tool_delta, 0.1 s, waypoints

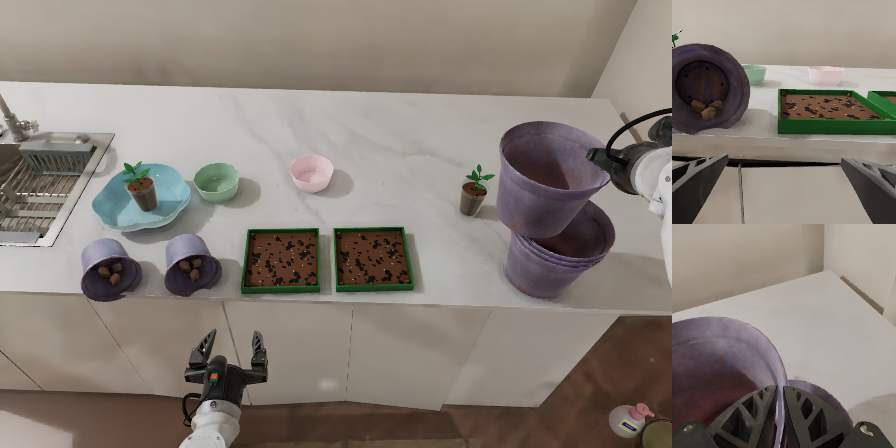R 488 520 622, 17 56 81, 94 15 -30, 3. L -186 836 454, 0 16 99, 100 -1 0, 76. Camera 877, 1 74 67, 100 -2 0

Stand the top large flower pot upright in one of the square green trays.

R493468499505499498497
